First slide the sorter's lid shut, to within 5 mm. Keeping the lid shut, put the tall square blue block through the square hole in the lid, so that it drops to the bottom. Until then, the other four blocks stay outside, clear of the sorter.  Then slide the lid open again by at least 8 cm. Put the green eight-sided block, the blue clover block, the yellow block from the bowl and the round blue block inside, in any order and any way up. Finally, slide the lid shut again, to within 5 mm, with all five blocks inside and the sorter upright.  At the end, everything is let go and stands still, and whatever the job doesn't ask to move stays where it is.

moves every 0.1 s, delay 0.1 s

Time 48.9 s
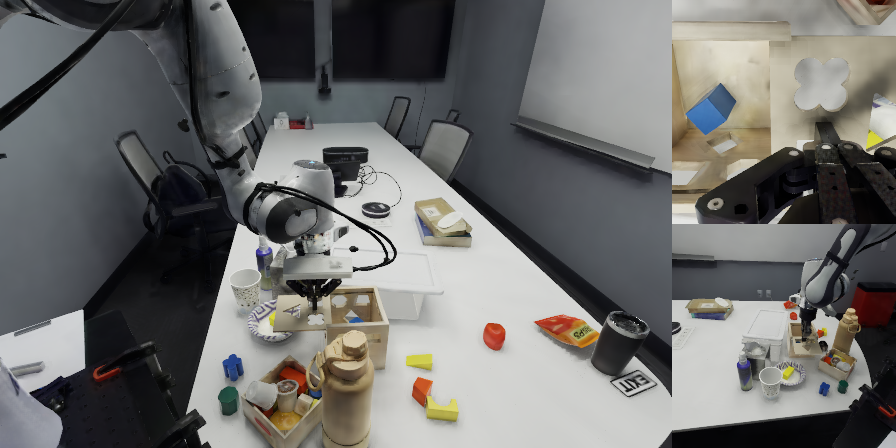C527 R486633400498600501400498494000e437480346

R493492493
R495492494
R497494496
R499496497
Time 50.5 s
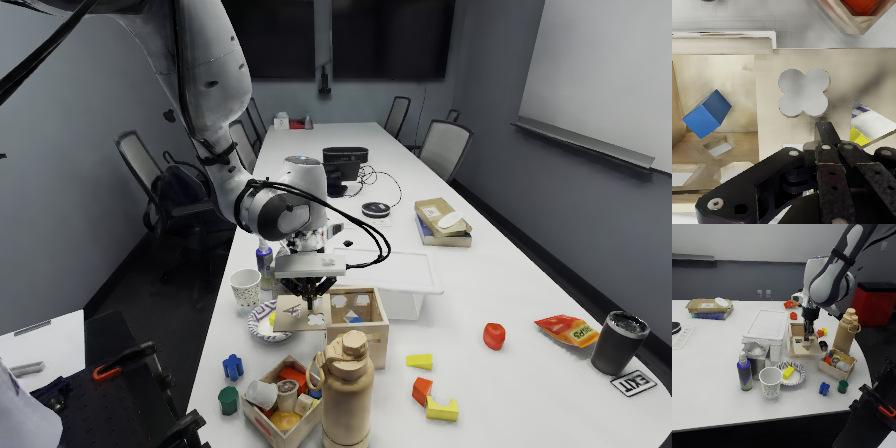C527 R484631398500600500400500495000e434477345

R502501502
hold
hold
hold
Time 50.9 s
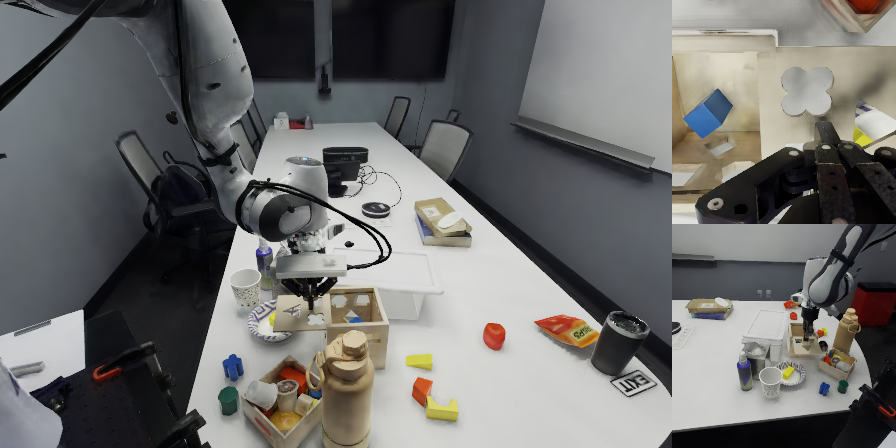C527 R485631398500600500400500495000e435477345

hold
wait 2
R497484498498494499514
R496468496496489499508
R483465487495485498516
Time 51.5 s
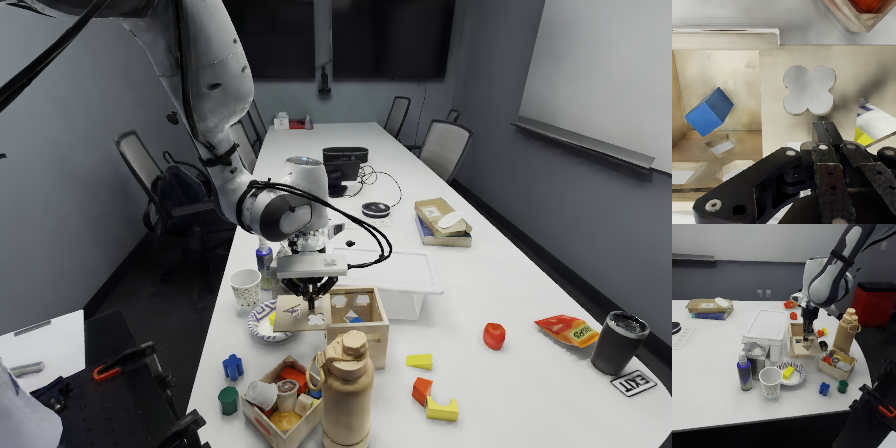C527 R485630399501600500400501492012e434476345

R471466477493482498508
R465473472493483499509
R458484465493484499511
R456492461493485499511
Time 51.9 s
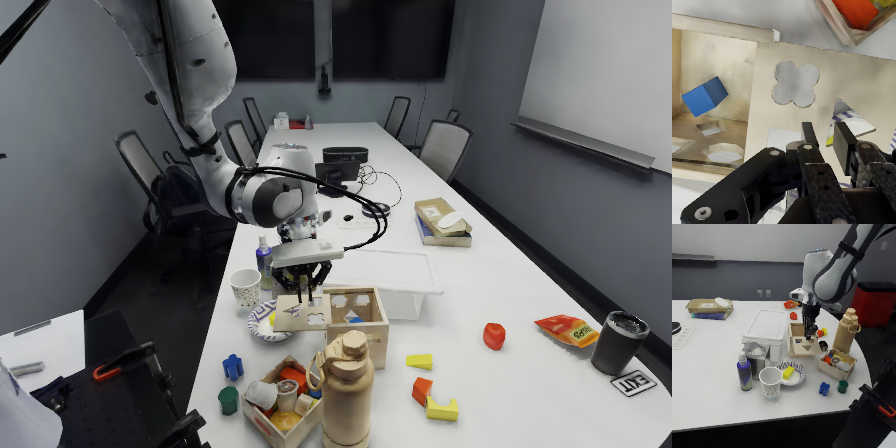C527 R479624396503600495403502476020e429471343

R455497458494485498510
R466496468496490498500
R465496470497490498510
R464497471498490498511
